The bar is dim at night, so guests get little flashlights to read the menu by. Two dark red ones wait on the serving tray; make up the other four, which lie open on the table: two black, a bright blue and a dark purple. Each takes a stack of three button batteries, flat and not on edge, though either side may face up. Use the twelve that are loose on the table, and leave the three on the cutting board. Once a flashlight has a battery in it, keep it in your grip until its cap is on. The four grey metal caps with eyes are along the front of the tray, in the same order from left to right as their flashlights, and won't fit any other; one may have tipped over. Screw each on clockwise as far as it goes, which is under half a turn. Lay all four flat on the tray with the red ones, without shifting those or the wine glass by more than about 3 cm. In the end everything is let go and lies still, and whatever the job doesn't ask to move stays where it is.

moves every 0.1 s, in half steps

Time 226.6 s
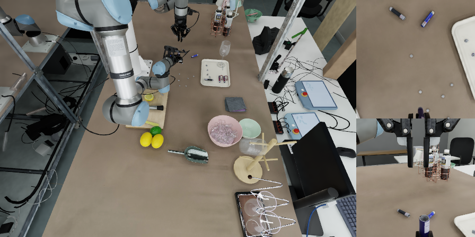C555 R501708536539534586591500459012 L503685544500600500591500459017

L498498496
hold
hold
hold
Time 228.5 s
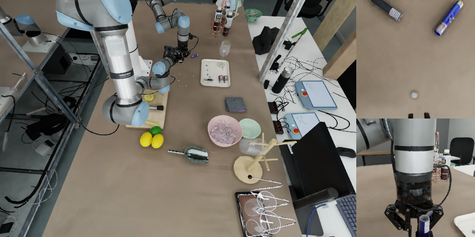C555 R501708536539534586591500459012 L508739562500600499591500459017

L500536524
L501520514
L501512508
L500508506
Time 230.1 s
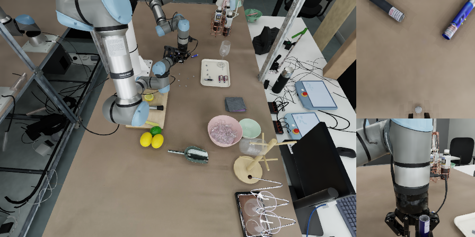C555 R501708536539534586591500459012 L508746564500600500591500459017

L500526500
L500520500
L500516500
L500510498
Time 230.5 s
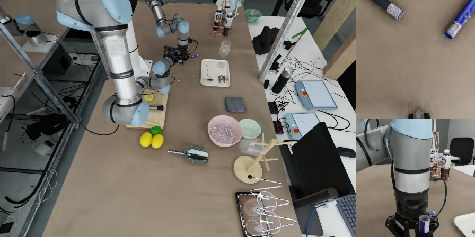C555 R501708536539534586591500459012 L508749564500600500591500459017

L500508498
L500504498
hold
hold
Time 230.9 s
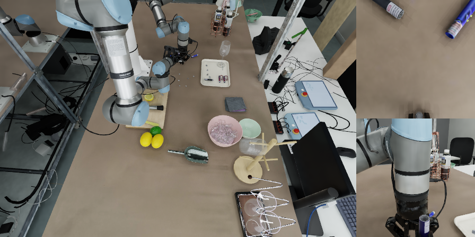C555 R501708536539534586591500459012 L508750564500600500591500459017

hold
L500500498500500500483
L500500498500500500483
L500500498500500500483
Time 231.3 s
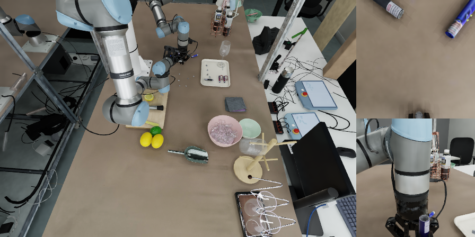C555 R501708536539534586591500459012 L508750564500600500591500459014

hold
L500500500500500500490
L500500502500500500493
L500488500500500500493
L500476500500500500493
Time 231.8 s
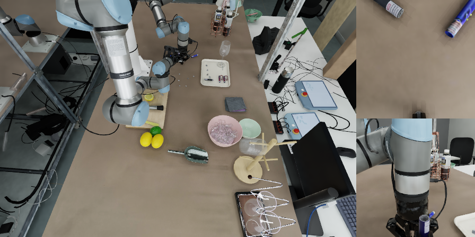C555 R501708536539534586591500459012 L508749564500600500591500459007

L500446498
L500420496
L499386488
L499360480
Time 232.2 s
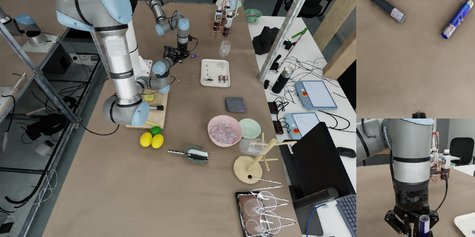C555 R501708536539534586591500459012 L507741563500600500591500459007

L494344468
L491334458
L488332443
L483334431
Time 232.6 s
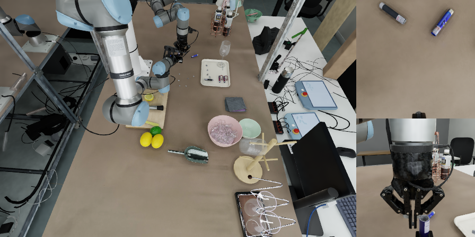C555 R501708536539534586591500459012 L506722558500600500591500459007

L480340417
L478348407
L475356395
L472364386
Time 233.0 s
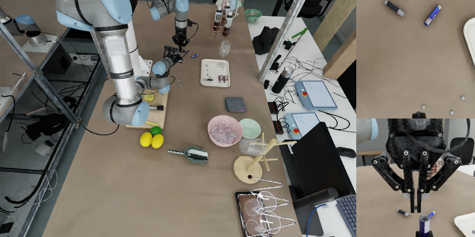C555 R501708536539534586591500459012 L504706549500600500591500459007

L473384392
L473404400
L481436429
L487460455
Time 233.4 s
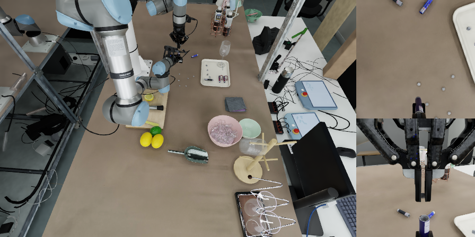C555 R501708536539534586591500459012 L501692535500600500591500459007

L494478476
L497490488
L498496496
hold
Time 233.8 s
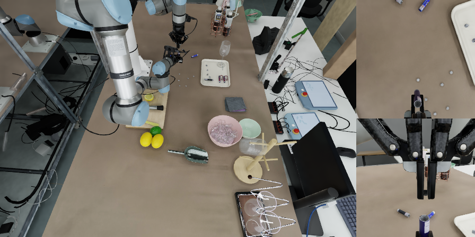C555 R501708536539534586591500459012 L500690533500600500591500459007

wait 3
L500516500
L502544500
L502560500
L502556502
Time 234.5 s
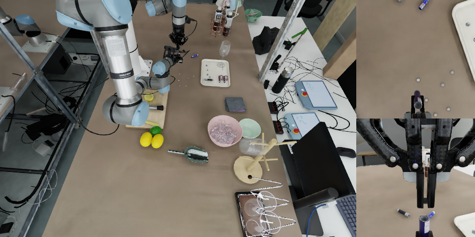C555 R501708536539534586591500459012 L500693532500600500591500459007

L500540502
L500524502
L500514502
L500508502
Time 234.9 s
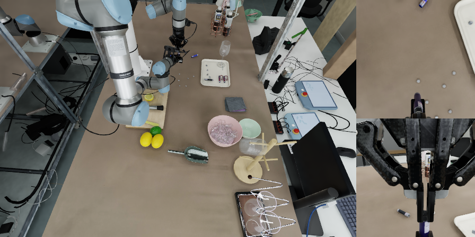C555 R501708536539534586591500459012 L500697532500600500591500459007

L500506502
L500504502
hold
hold
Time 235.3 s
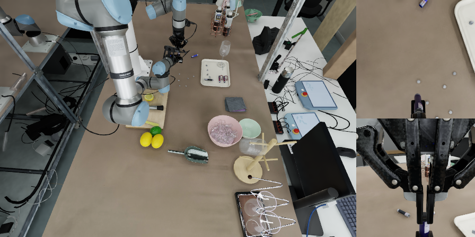C555 R501708536539534586591500459012 L500698533500600500591500459007

hold
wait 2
L500498500500500500514
L500498500500500500510
L500500500500500500510
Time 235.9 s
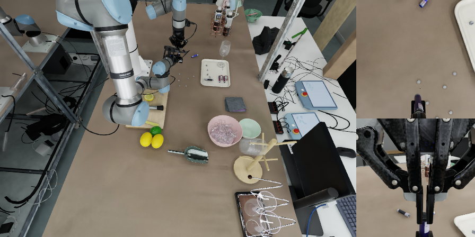C555 R501708536539534586591500459012 L500698533500600500591500459008

L500500500500500500510
L500478500500500500508
L500458500
L500418498
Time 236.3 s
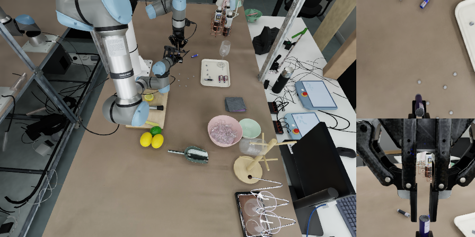C555 R501708536539534586591500459012 L500696533500600500591500459017

L502384498
L502400498
L502424500
L502454500
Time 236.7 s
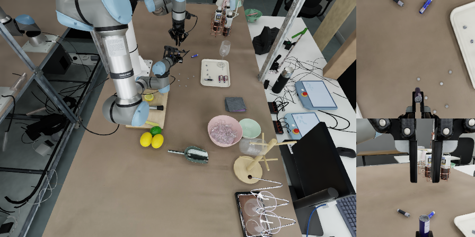C555 R501708536539534586591500459012 L500686533500600500591500459017

L502476500
L502486498
L502492498
L502496498
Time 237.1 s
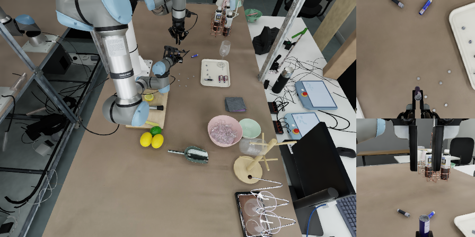C555 R501708536539534586591500459012 L500683533500600500591500459017

hold
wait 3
L508508495
L527524484500504500500
L558550470500508500500
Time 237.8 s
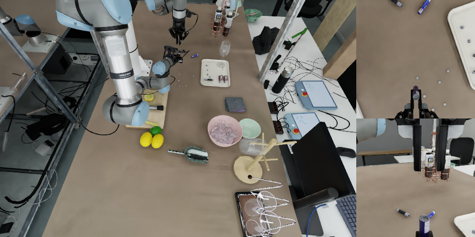C555 R501708536539534586591500459012 L501683532500600500591500458017

L595582456500514500500
L633612447500520500500
L665640449500526500500
L692660461500528500500
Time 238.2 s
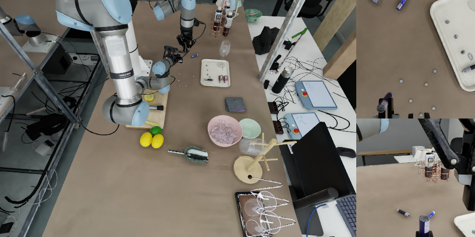C555 R501708536539534586591500459012 L515695526500600500588500452017

L653628476500522500500
L662634493500524500500
L665634511500524500500
L672640527500524500500
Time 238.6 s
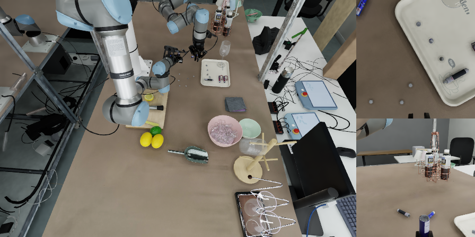C555 R501708536539534586591500459012 L535712524500600499582500443017

L669636539500524500500
L647618544500522500500
L613590541500516500500
L574558531500510500500
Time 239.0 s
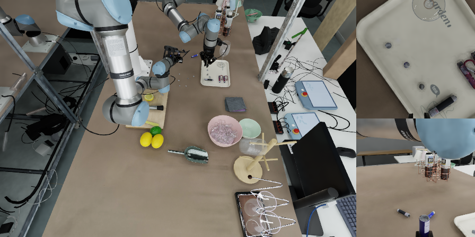C555 R501708536539534586591500459012 L552726528500600499577500436017

L543534519500506500500
L521518511
L510508505
L504504504
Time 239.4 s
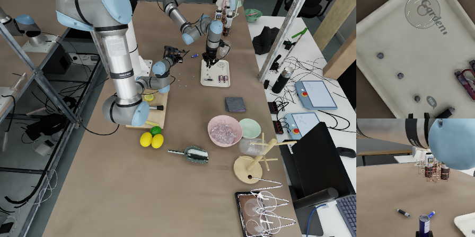C555 R501708536539534586591500459012 L557730530500600499575499434017

hold
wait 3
L500512500500502500500
L498524498
L498524498
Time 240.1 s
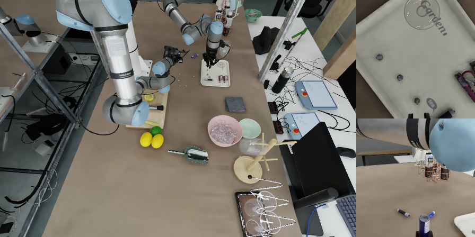C555 R501708536539534586591500459012 L558731530500600499575499434017

L498532498500504500500
L496538496
L496542496500506500500
L494546494
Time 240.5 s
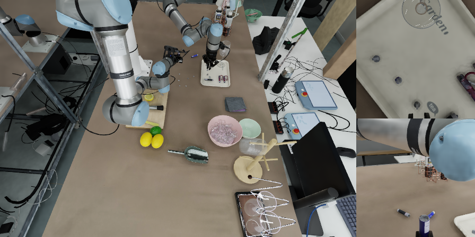C555 R501708536539534586591500459012 L558734530500600499574499433017

L494538494
L494538494500504500500
L494540494500504500500
L494544496500506500500
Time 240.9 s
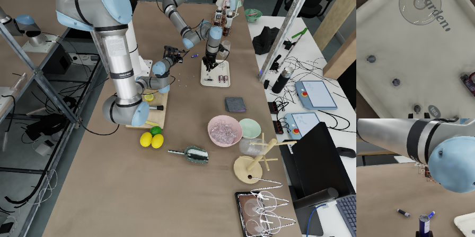C555 R501708536539534586591500459012 L558739530500600499573499432017

L494538496
L494538496
L496536496
L496532496
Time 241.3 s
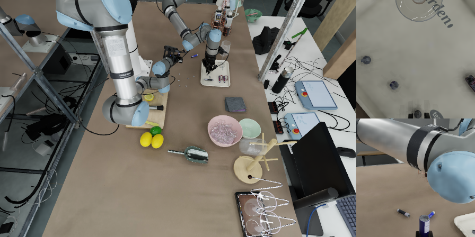C555 R501708536539534586591500459012 L558744530500600499572499431017

L496526496
L496520496
L494516496
L494512496
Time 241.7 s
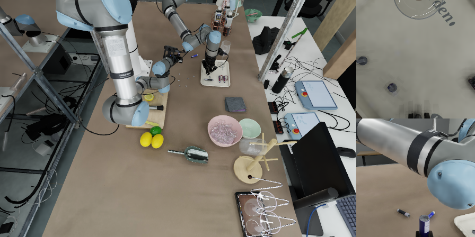C555 R501708536539534586591500459012 L558746530500600499572499430017

L494510496
L494506496
L494504496
L496504496
L496504496
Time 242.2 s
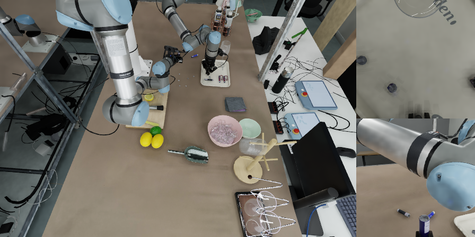C555 R501708536539534586591500459012 L558747530500600499572499430017

L496502496500500500483
L498502498500500500483
L498500498500500500483
hold
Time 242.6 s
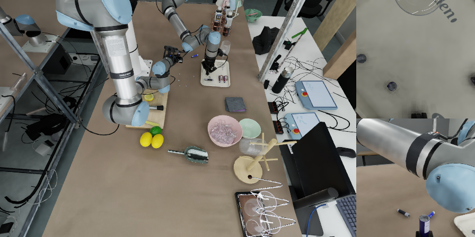C555 R501708536539534586591500459012 L557747530500600499572499430010

L500500500500500500490
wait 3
L500488500
L498476500
L490446501
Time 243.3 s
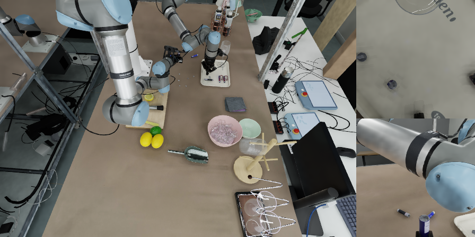C555 R501708536539534586591500459012 L557746529500600499572499430003

L482420505
L461390511502498500497
L443366512
L419356513500496500497
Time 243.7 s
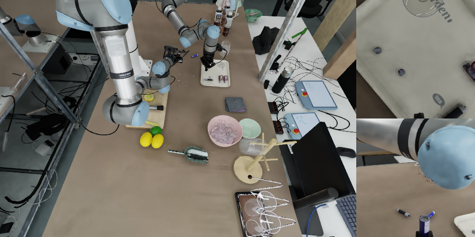C555 R501708536539534586591500459012 L552734529500600499572499430003

L401352517
L387356518500494500497
L407394516
L401398515
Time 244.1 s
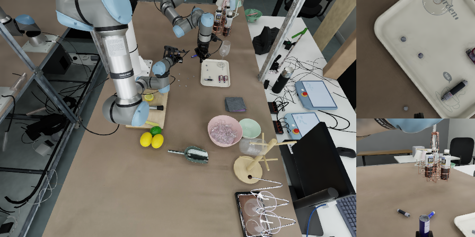C555 R501708536539534586591500459012 L541717530500600499573499432003

L393400515
L379392516
L365388517500496500497
L357384518
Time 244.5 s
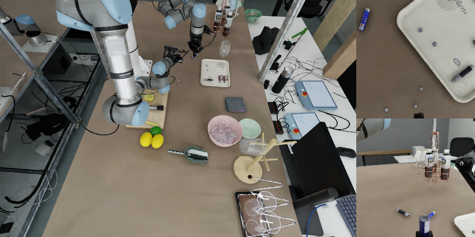C555 R501708536539534586591500459012 L527704531500600499574499432003

L389412515
L385414516
L383414516
L387420516502498500497
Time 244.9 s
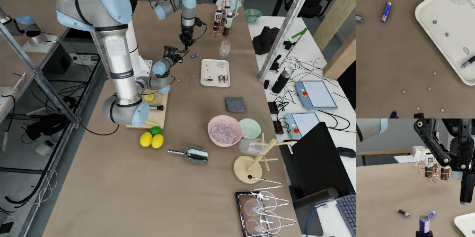C555 R501708536539534586591500459012 L514694532500600499574499433003

L393426515
L423446511
L448464505
L472480504
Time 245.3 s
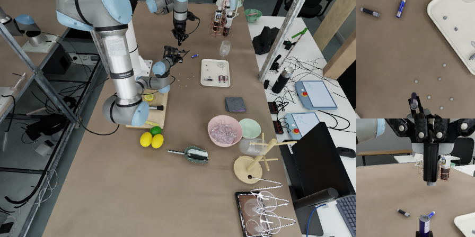C555 R501708536539534586591500459012 L502686534500600500575500434003

L486490503
L494494500
L496498500
hold
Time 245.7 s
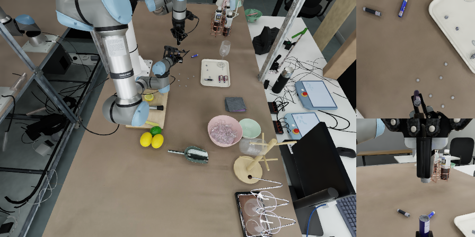C555 R501708536539534586591500459012 L501685534500600500575500434003

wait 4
L502524500
L502566500
L502588502
L500582504
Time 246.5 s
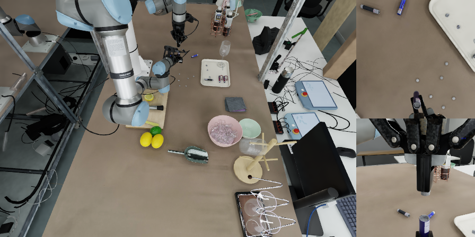C555 R501708536539534586591500459012 L501689534500600499575499434003

L500560504
L500536502
L500520502
L500512502
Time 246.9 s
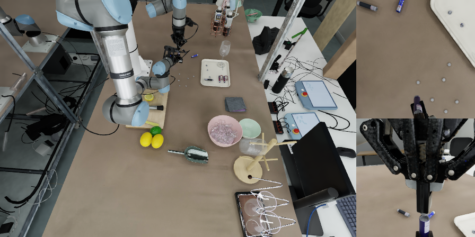C555 R501708536539534586591500459012 L501696534500600500575499434003

L500506502
hold
hold
hold
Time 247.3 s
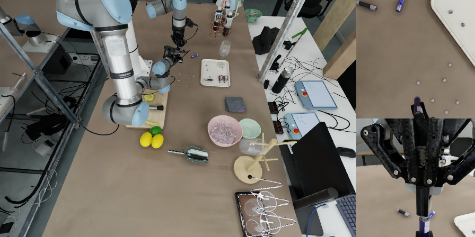C555 R501708536539534586591500459012 L501697534500600500575499434003

hold
L500500500
L500506500
L500510500
L500510500
L500508500
L500506500
L500504500
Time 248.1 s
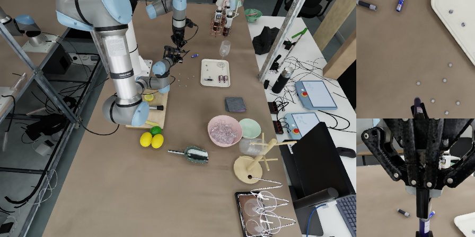C555 R501708536539534586591500459012 L501697534500600500575499434003

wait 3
L500502500500514500497
L500502500500528500497
L500502500500558500497
L500502500500582500497
L500502500500602500497
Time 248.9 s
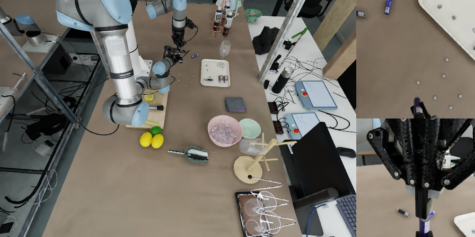C555 R501709536539534586591500458012 L501698534500600499560499420003

L500502500500614500497
L500502500500620500497
L500500500502622500497
L500500500502622500497
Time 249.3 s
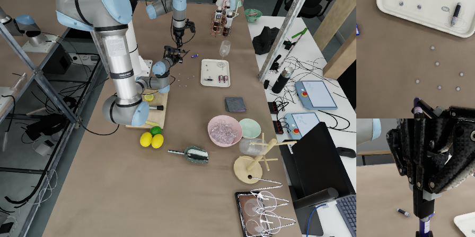C555 R501709536539534586591500458012 L501698534500600499522499402003

L500500500502624500497
L500500500500624500497
L500500500500624500497
L500500500500624500497
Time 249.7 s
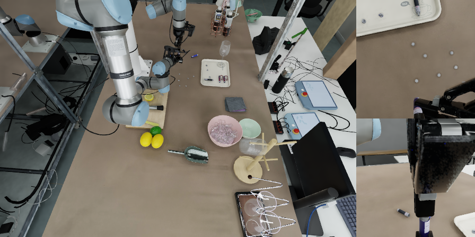C555 R501708536539534586591500459012 L501698534499600500465499406003

L500500500500624500497
L500498500500624500497
L500498500500624500497
L500498500500624500497
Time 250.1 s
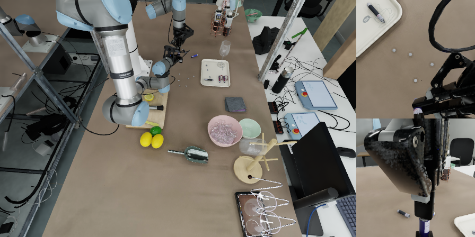C555 R501708536539533586591500459012 L501698534499600500427499431003

L500498500500624500497
R500504498 L500498500500624500497
R500504498 L500500498500624500497
R500504498 L500500498500624500497
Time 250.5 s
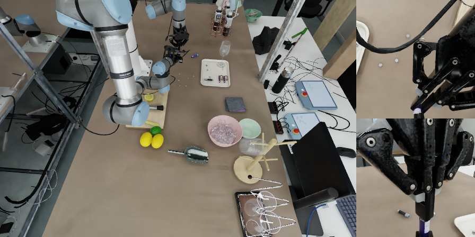C555 R501708536539533586591500459012 L501698534499600501403499476003

R500504498 L500502498498626500497
L500502498498626500497
L500504498498626500497
L500502498498624500497
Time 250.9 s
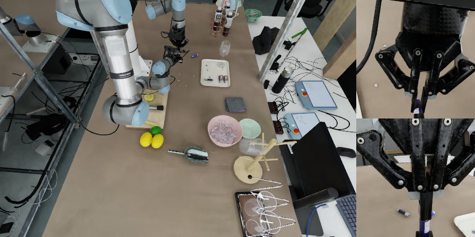C555 R501708536539534586591500459012 L501698534499600501404499528003

L500502498500624500497
L500502500500624500497
L500500500500500500497
L500500500500500500497
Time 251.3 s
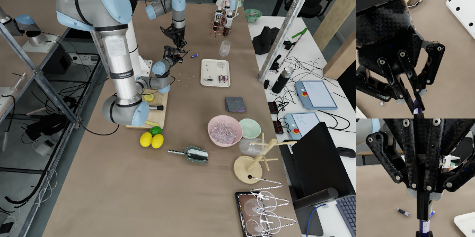C555 R501709536539534586591500459012 L501699534500600501429499570003

L500500500500476500497
L500500500500474500497
L500500500500484500497
L500500500500504500497
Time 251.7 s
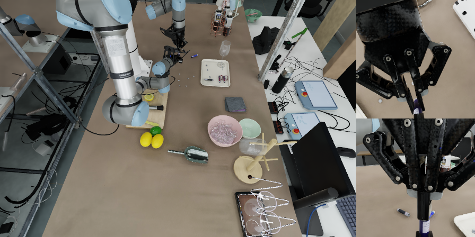C555 R501709536539534586591500459012 L501699534500600501423499564003

L500500500500522500497
L500500500500536500497
L500500500500544500497
L500500500500536500497
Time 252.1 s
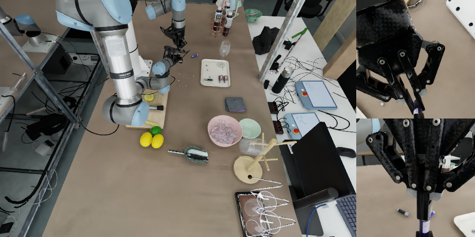C555 R501708536539534586591500458012 L501699534500600501431499572003

L500500500500526500497
L500500500500516500497
L500500500500508500497
hold
